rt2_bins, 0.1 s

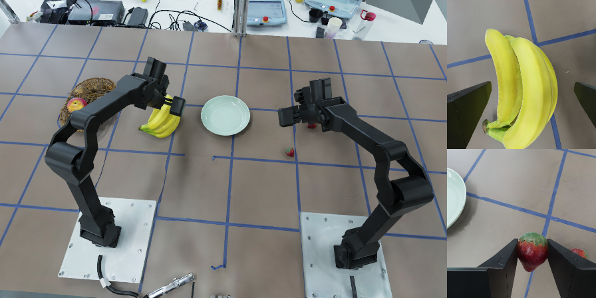R 461 -221 128, 61 20 -77, 31 -95 0, 25. L 456 266 126, 49 0 -87, -19 -98 -11, 86. Camera -101 3 853, 47 3 -88, 8 -100 1

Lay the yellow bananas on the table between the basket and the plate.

0 128 128 128 128 128 128 199 127 128 133 128 128 128 1
